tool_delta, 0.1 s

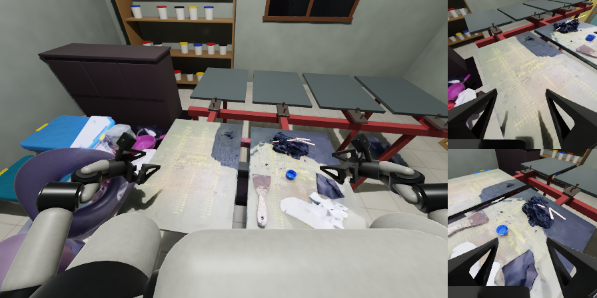R 381 437 363, -55 50 67, 76 -4 65, 89. L -263 434 364, 55 50 67, 76 5 -65, 89. Base. Camera 552, 0 72 70, 100 0 0

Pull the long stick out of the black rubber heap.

R500500500 B510500503
